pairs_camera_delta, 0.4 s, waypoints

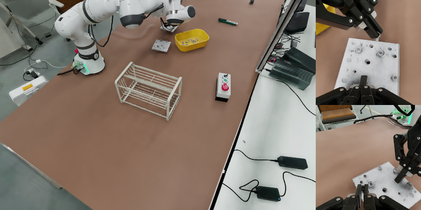R 72 -636 1442, -39 -17 90, 86 -42 29, 9. L 121 -687 1509, -19 90 40, -93 -30 22, 0. Camera 869, -1 -59 -81

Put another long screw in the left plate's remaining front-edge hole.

R: position x=-3 y=-6 z=+3 rotation rx=+0.2 ry=+0.2 rz=-0.1 grip=-9
